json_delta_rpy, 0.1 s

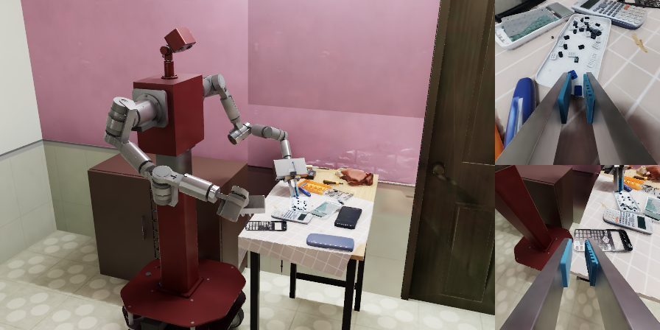R 423 -238 99, -21 76 -61, 95 30 4, 16. L 500 171 18, 39 -64 -67, -86 -51 -1, 14. Camera 956 -1674 842, -32 88 -34, 94 35 0

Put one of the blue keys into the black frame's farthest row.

{"right": {"grip": 0.18}, "left": {"position": {"x": 0.3, "y": 0.1, "z": -0.6}, "rotation": {"roll": 0.0, "pitch": -0.1, "yaw": 0.4}, "grip": 0.00}}
